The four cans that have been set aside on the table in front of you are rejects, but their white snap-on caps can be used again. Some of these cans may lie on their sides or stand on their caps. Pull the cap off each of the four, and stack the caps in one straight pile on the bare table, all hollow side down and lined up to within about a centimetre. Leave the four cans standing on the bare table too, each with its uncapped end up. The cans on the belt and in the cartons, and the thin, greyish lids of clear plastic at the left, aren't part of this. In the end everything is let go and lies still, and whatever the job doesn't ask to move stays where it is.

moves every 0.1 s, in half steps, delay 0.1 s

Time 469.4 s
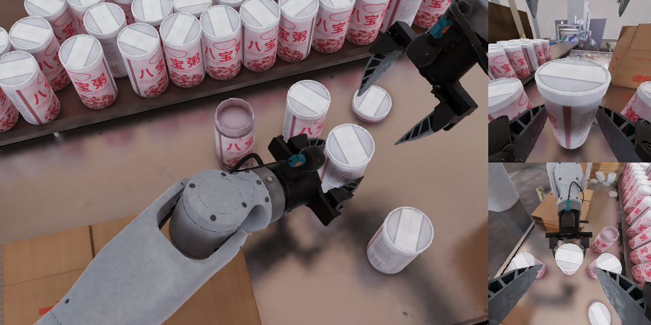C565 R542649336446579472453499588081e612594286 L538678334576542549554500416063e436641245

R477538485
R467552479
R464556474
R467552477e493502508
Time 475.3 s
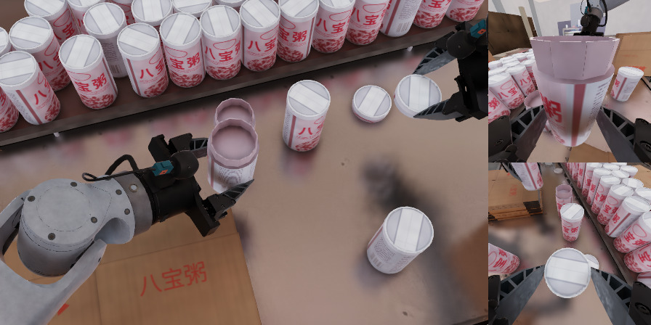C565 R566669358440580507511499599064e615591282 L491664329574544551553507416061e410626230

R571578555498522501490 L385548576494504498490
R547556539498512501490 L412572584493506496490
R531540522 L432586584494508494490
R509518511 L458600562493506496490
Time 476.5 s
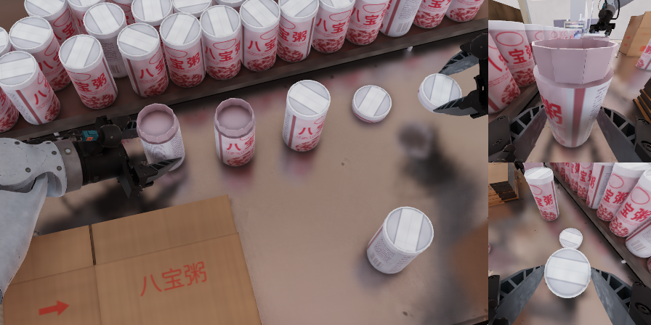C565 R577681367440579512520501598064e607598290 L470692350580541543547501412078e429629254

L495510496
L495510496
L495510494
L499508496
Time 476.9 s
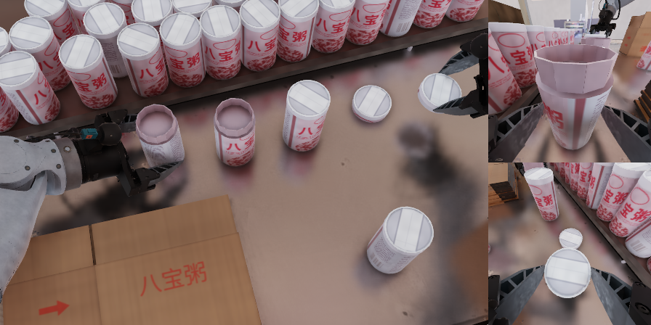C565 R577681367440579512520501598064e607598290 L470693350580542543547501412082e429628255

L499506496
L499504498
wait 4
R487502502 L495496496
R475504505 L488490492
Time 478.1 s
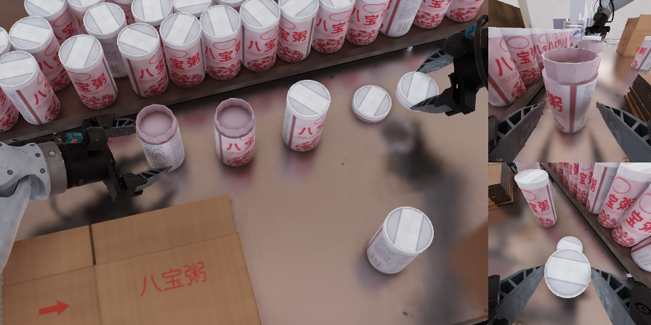C565 R564684370441579512521501598064e604599293 L463689346580542542547500412082e423627250

R427522513 L464480483
R445530508500496500490 L474486490
R476534503 L489492495
R489532501 L494496500
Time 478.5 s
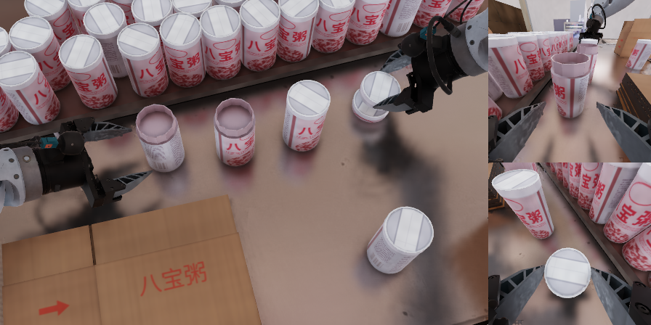C565 R553688372440579511519501598064e598602296 L458687343580542543547500412082e419626247

R500524500 L498498501
R500514500 L498498501
R500506500501502498519 L499496502
R499502502501502498519 L499496502
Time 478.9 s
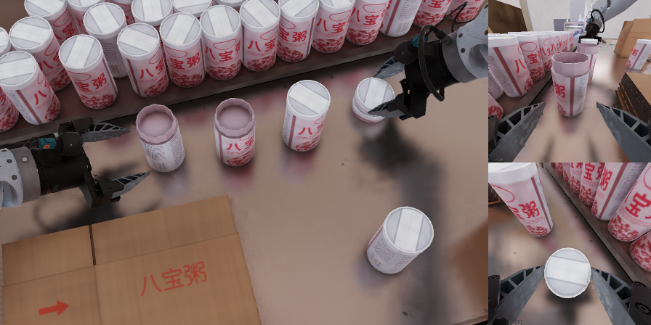C565 R553692372440579512520500598065e596604297 L458687343580542542547500412082e419626246

R501500498500500500517
hold
hold
hold
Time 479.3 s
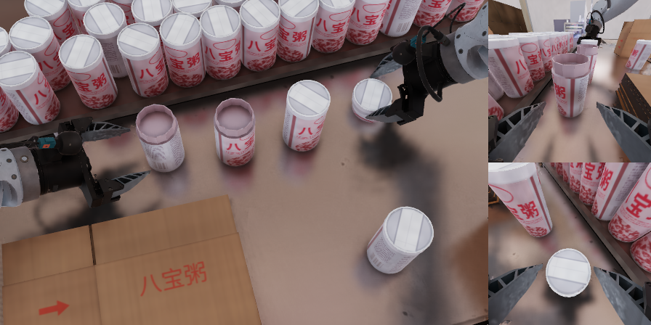C565 R553692372440580512520500598081e596604297 L458687343580542543547500412082e419626246

hold
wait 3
R502494499 L497494491492494498500
R507488498 L495488482482490497500
R525466495 L497476461466472496500
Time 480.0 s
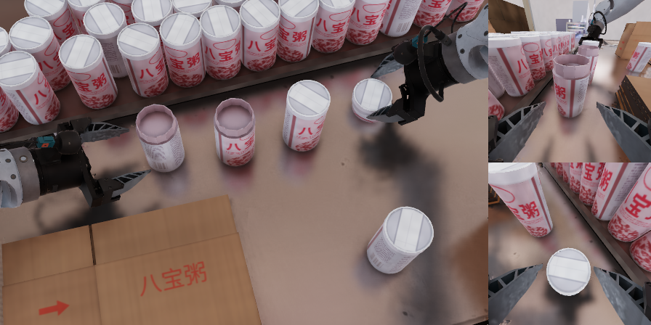C565 R553691372440579512520500598081e598602296 L457686341579544543551494414082e415625241

R538450493 L502464453454456494500
R508422481501486502500 L521460437449448495500
R470402468501470502500 L535456440446442498500
R431398464503468505500 L568454441453444502500
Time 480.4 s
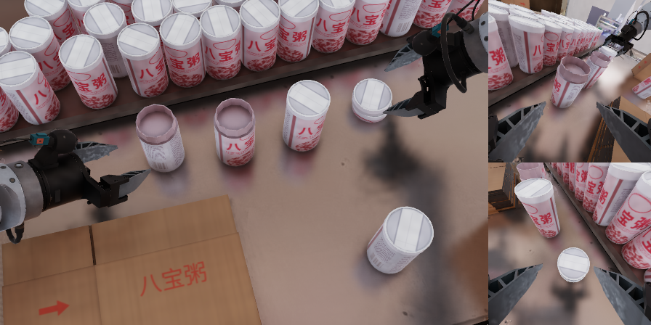C565 R554677367439579505509501600081e603597294 L459679333560560553579464450082e408625227

R416406468503474505500 L586454453462444507500
R412422467501476504500 L616460464473444513500
R415430470501480504500 L642460466478444518500e584584540
R437452479501486502500 L669466472494450527500e607586568
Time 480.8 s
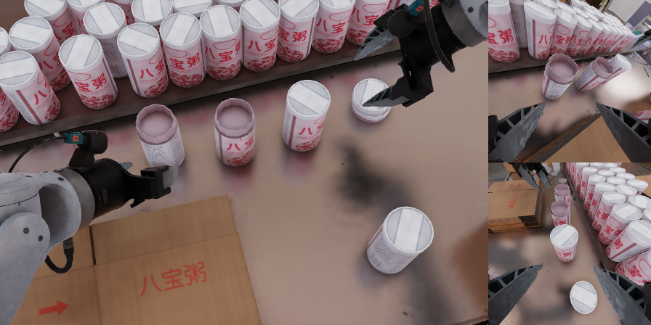C565 R538662360437577495493501600081e604591294 L471673330539571559592464482082e414632223

R457470485501490502500 L691472477506454535500e638590588
R481488492 L705482485522464536500e656588585
R490494497 L710488497539474535500e665576576
L692504507551492524500e632548549
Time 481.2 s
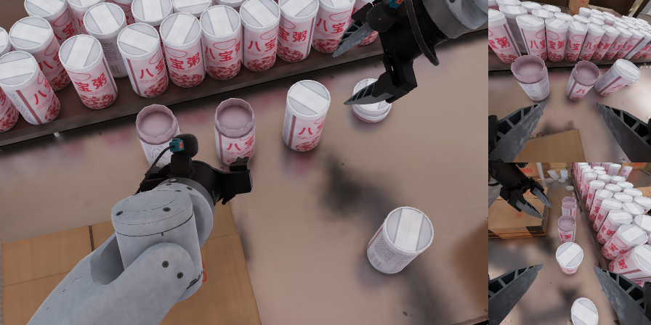C565 R533658359436577493489500599081e604589294 L498671331505565576599488504082e432644233

L639530517552500520500
L590548519551504518500
L576550519548510513500
L543546515533510510500
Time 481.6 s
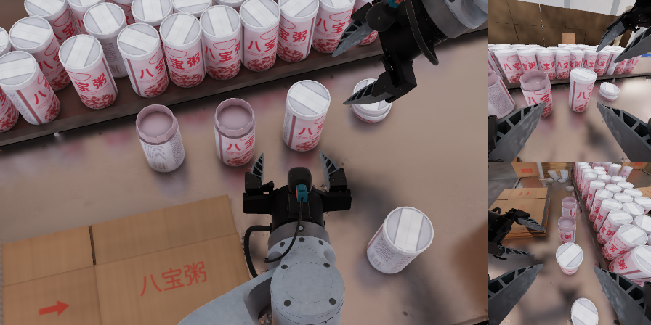C565 R533658359436577493489500599081e603589294 L519676336500531595600497501082e449649238

L526536510519510506500
L513514506510506501500
L506504502
L506496502
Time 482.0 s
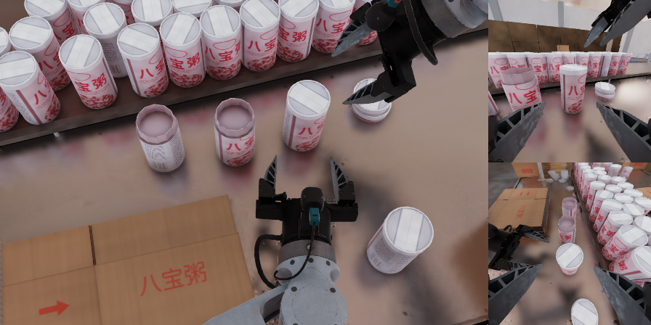C565 R533658359436577493489500599081e603589294 L522681338503524597600500497082e451649239

L506496502
L506496500
L506496500
L504498501
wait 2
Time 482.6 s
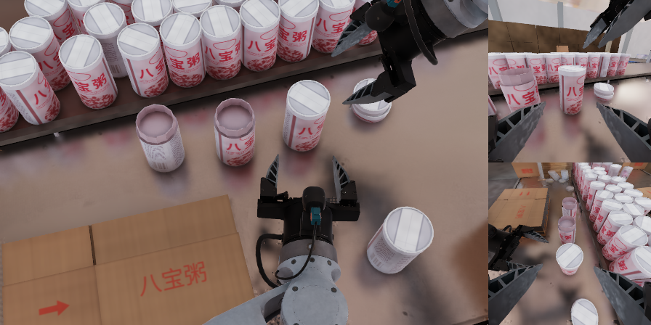C565 R533658359436577493489500599081e603589295 L522681338504523597600500496082e451649239

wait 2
R494510500 L501504509
R485518500 L501508517
R468538496 L502516536
R456556493 L501522552
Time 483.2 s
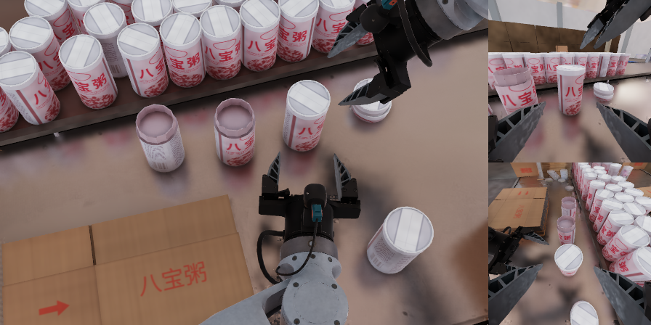C565 R530661359436577494489500599081e601591296 L523683341505523597600500495082e454649241

R453562490 L498522566
R457558489 L499520573
R469542493 L498514566
R481528492 L499512558
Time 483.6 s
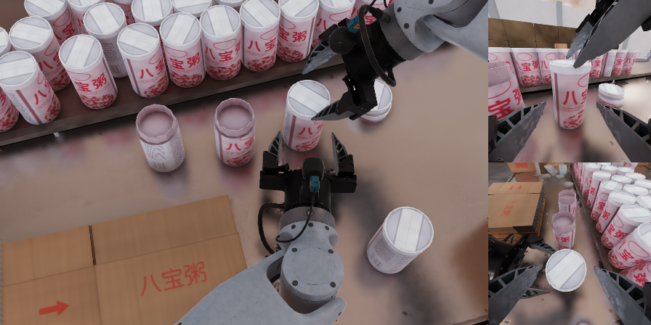C565 R522671358436577493489500599081e597594298 L524687354504523597600500496082e460647247

R493514496500500500460 L498508539
R499506498500500500460 L497504524
R501504498500500500460 L499502510500498500460
R501504498500500500460 L497500503500498500460
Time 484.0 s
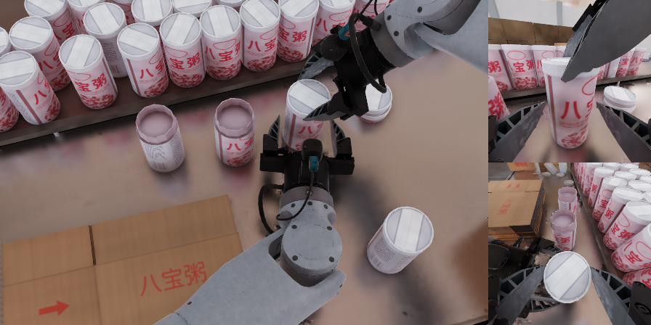C565 R521672358436577493489500599064e596595299 L524688359504523597600500496070e464645250

R501502498500500500460 L498500501500498500460
R501502498500500500460 L500500500500500500460
R499494498 L500500500500500500460
R499486498 L500500500500500500460
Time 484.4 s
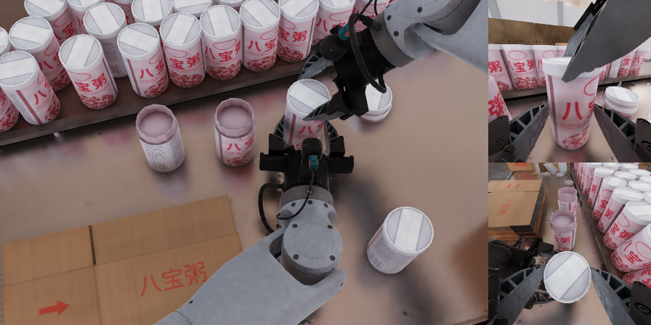C565 R521672358436577493489500599064e597595298 L524688360503523597600500497063e464645250

R501470498
R498456499
R496456499 L496504501498500501521
R494462500 L494504500499500502521
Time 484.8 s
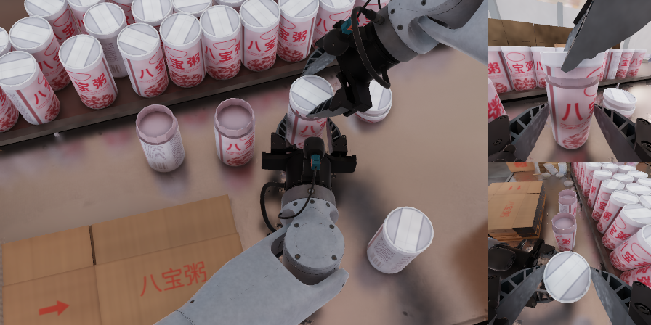C565 R521666357436577493489500599064e598593298 L524688359503523597600500496064e464645250

R501484502 L499498502500500500518
R501492502
R502496501
R502496501
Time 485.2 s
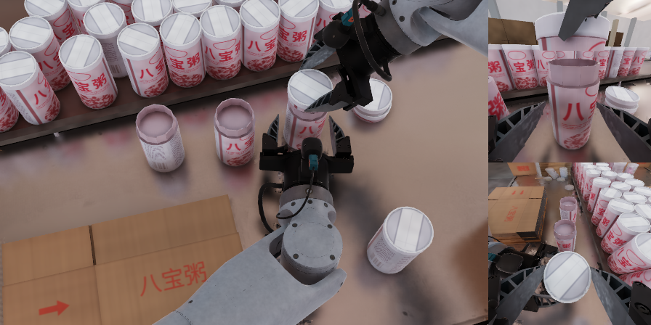C565 R521665357436577493489500599064e598592298 L524688360503523597600500496082e464645250

R501496502
R501496502
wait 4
R515496500 L500498492
R530492503 L500496485
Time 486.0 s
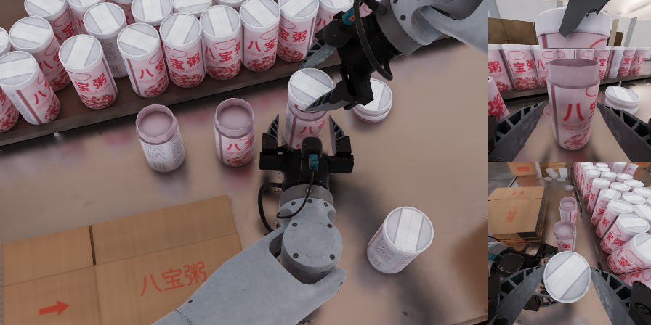C565 R522664357436577493489500599064e600591297 L524688359504523597600500496082e463645249

R570484509498510501490 L497496468
R603480513496518501490 L495496455
R629498516498528499490 L497494443
R636516519500532500490 L497492441
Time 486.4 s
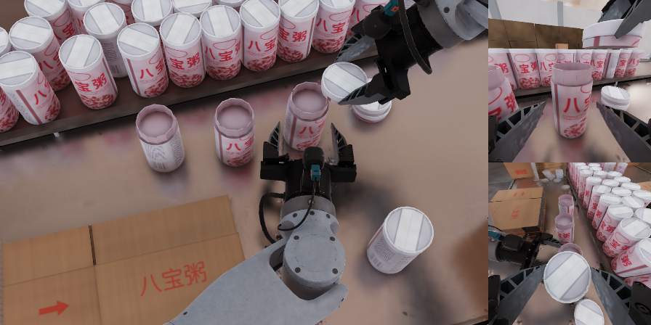C565 R539661360435576498500502600064e606591292 L523685352503523597600500497082e460647247

R638540519500530500490 L498496451
R637554523502526499490 L498498466
R626562526501520496490 L497500482
R613562526501514498490 L498504493
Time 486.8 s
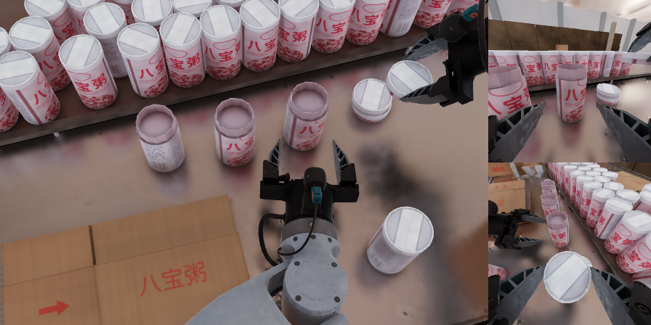C565 R565669365436576511517500598064e612592286 L524684345504523597600500496082e456648243

R576548519499508498490 L497504497
R546536512 L497504497
R515518505 L497504497
R504510501 L499504498
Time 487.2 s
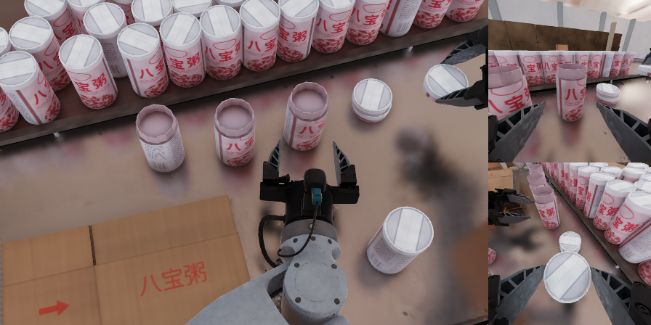C565 R577676368437577513521500598064e609596288 L523684345504523597600500496082e456648243

R496504499 L499504498
R498502499
R496502499
R496504499
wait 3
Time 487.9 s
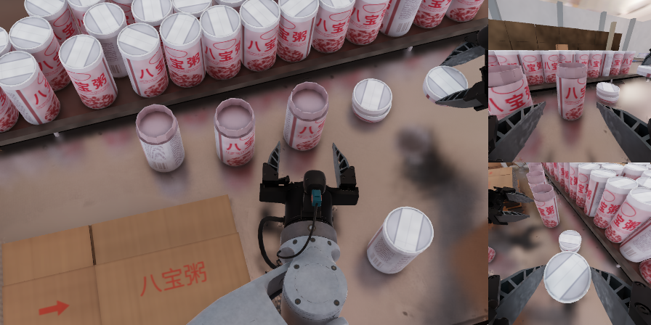C565 R576676368437577513521501598064e609596289 L523684345504523597600500496082e456649243

hold
R487502502
R474502504
R445506508
R424508515
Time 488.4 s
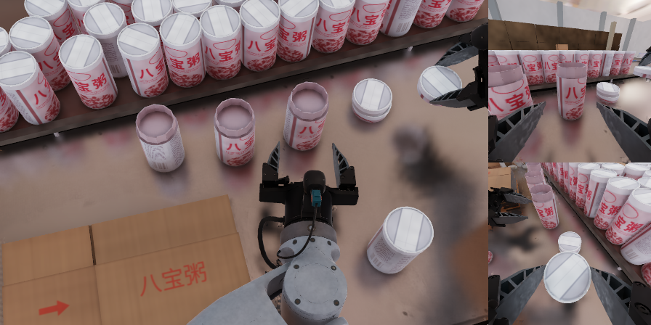C565 R572677369438577514522500598064e607597290 L523684345503523597600500496082e456649243

R409512516
R407512517
R425520513
R441526507
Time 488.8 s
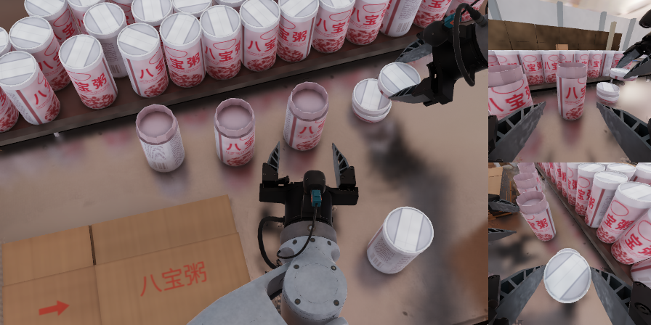C565 R555680372437577513521500598064e603598293 L523684345503523597600500496082e456649243

R472530504
R487530500
R498522501
R500514500
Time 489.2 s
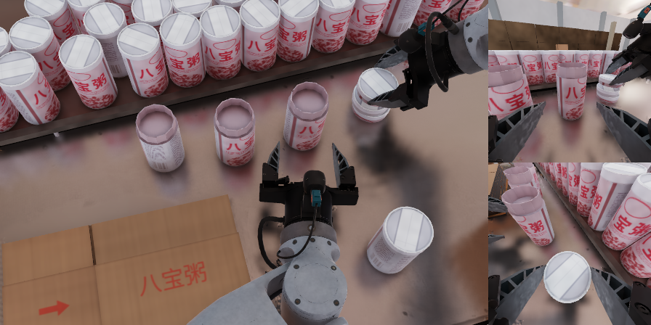C565 R552686373437577513521501598064e599601295 L523684345503523597600500496082e456649243

R499504502500500500519
R500502500500500500519
R498500499500500500517
R500498500
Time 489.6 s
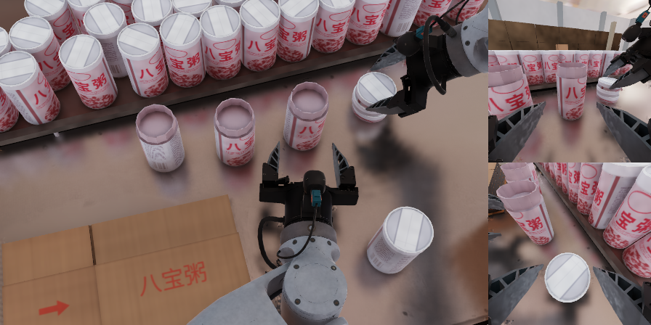C565 R552686373437577513521500598081e598602296 L523684345503523597600500496082e455649243

hold
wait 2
R504492499 L504492487498502501500
R511486497 L506484473493502504500
R530466492500498500500 L510474447479516506500
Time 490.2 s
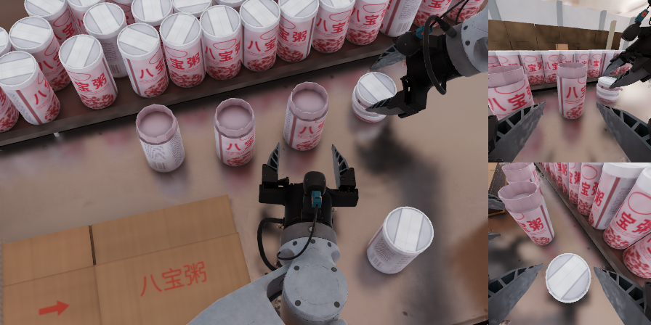C565 R552685372437577513520501598081e600600295 L523683343503526597600502496082e452648242

R543450488501496498500 L510466426467530507500
R544436451500484494500 L502460413467542505500
R536430411497472489500 L498458410472550502500
R530430390497470491500 L497470407481556500500
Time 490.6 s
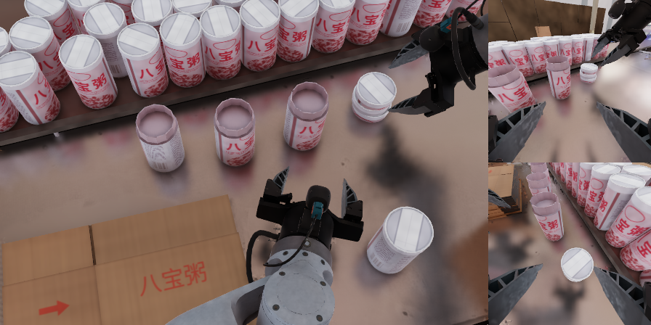C565 R559675362440580503508502600081e609594289 L526679324528549582594502467082e437644239

R524432386498470493500 L503474409489560496500
R520442381499470498500 L513492410497564497500
R516448379500470500500 L522496415505564497500
R513458374503470503500 L534502425509558497500
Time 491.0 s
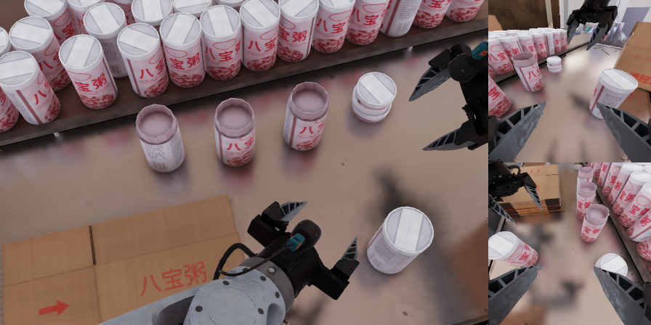C565 R562663338444582489486504599081e621588274 L530676305563550559570498428082e420634237

R510464371504470507500 L548502433510554495500
R508476379501474511500 L541506454507536496500
R507484389501480511500 L529504473504518499500
R506492420500488508500 L521500486501508498500
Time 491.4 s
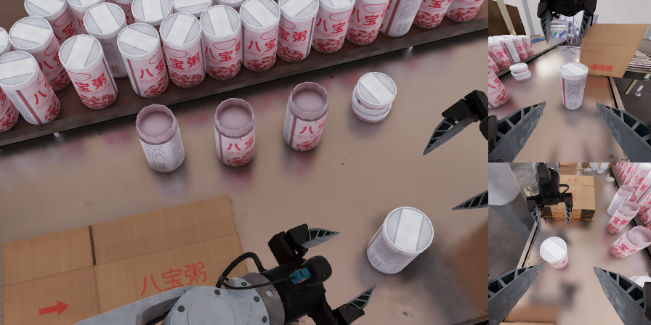C565 R563658314442579480467500594081e628587260 L538677295578545543548500413082e416629238

R506498447498494506500 L510496495e505508497
R504502474
R502502488
hold
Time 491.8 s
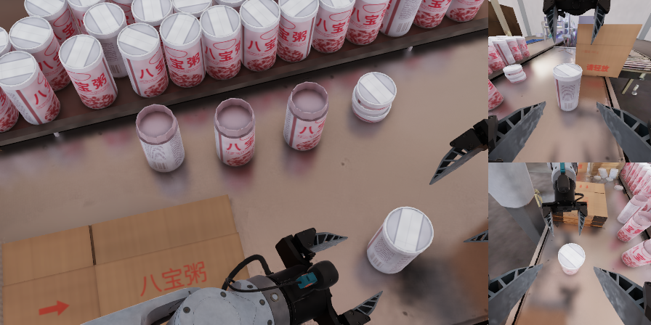C565 R564658307441577478464500593081e630586253 L539677295579545542547500412082e417630238

hold
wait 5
R493508502 L507506504
R485516502 L512514510
R467536498 L527526521
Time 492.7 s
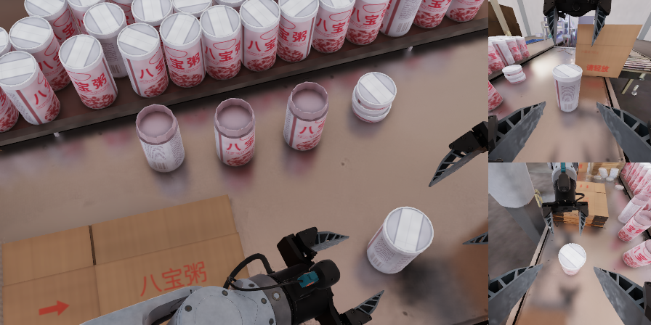C565 R563659307441577478464500593081e629587254 L540677296579545542547500412082e419631240

R456554493 L539534531
R454558486 L553538533
R457554483 L557540534
R469536486 L554534527
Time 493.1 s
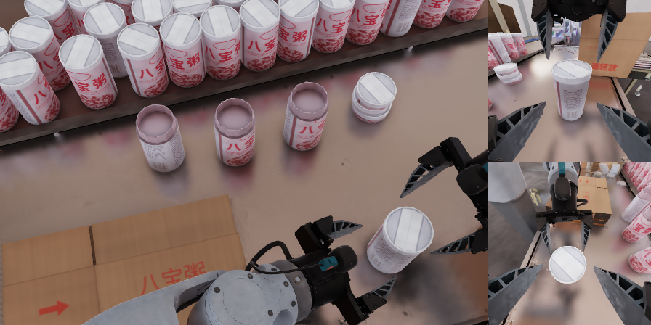C565 R554670306440577478465499594081e628587259 L549684302579545542547500412082e428635245

R481522488 L549530523
R490510497498500499460 L535522515
R496504499498500499460 L523514507
R499500502500500500460 L510508503500500500460
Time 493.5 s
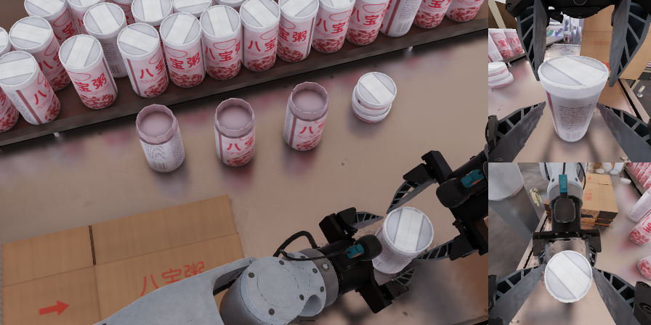C565 R552672304441577477464500593063e627587261 L556688306579545542547500412082e435638248

R499500502500500500460 L504504499500500500460
R499500502500500500460 L501502498500500500460
R499500502500500500460 L501502498500500500460
R499492502 L501502498500500500460
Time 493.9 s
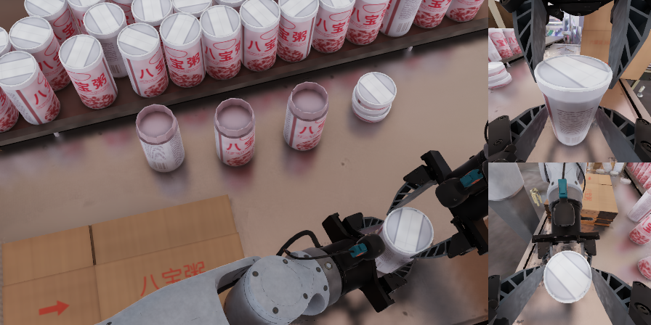C565 R552672304441577477464500593063e627587261 L556689306579545542547500412062e436639249

R499486502 L501502498499500502460
R499470502
R497454503
R494456506 L495506503499498502522
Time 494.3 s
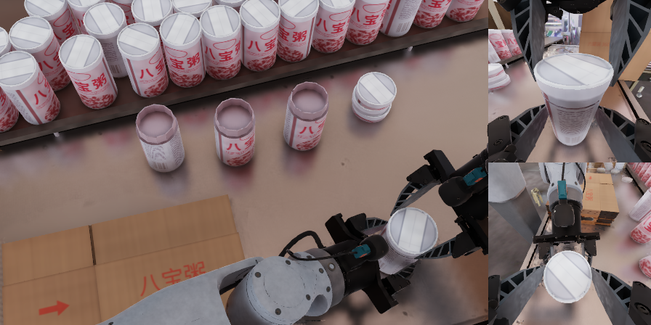C565 R552668304441577476464501593063e628587260 L557689306579545542547500412062e436639249

R499470504 L498500501500498500522
R499486502 L498500499500500500519
R499492502
hold
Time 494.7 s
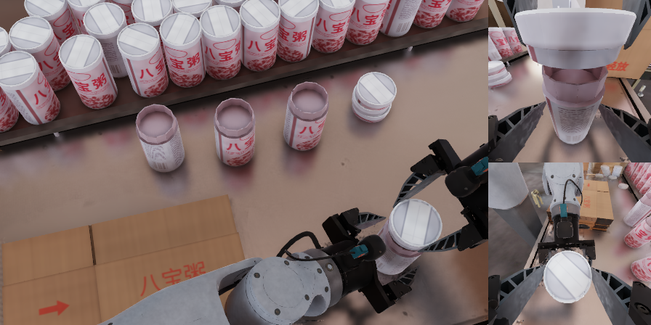C565 R552665304441577476464501593063e628587258 L556689306579545542547500412082e436639249

hold
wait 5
R505494510501506498490 L495496496
R511488520501510498490 L488492490
R518482550498526493490 L470484482
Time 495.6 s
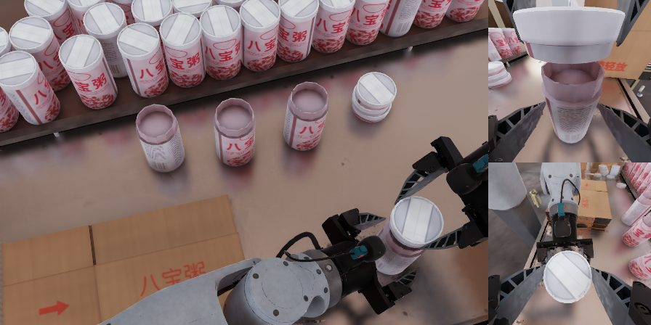C565 R553663306441578479467501594063e628587258 L556688305579545542547500412082e434638248

R527478575495544488490 L456478478
R531484595497556489490 L445470475
R534494607499562491490 L439464473
R536508607500564494490 L451468481
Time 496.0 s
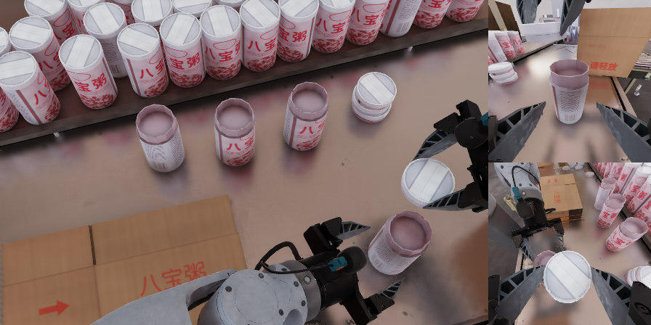C565 R559660323442582498505506600063e628587258 L546682299579545542547500412082e426635244

R532518606502562494490 L466474489
R530530599504562499490 L485486495
R531538595508562502490 L494494500
R534544579507556504490
